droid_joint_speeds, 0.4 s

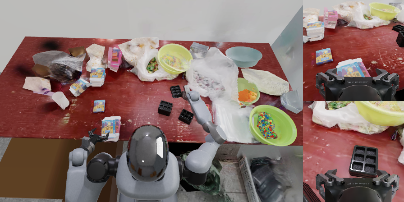R joints -18 58 -21 59 45 -41 -12, 736 -233 77, 61 27 -75, 40 -92 -1, 102. L joints 128 -72 -75 -137 -28 30 30, 309 346 201, 81 -20 -56, -25 -97 -3, 102. Camera -142 -9 1359, 52 1 -85, 3 -100 1

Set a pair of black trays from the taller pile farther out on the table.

[0.15, -0.35, -0.41, 0.27, -0.03, 0.23, -0.58, 0.00, 0.00, 0.00, 0.00, 0.00, 0.00, 0.00, 0.00, 0.00]
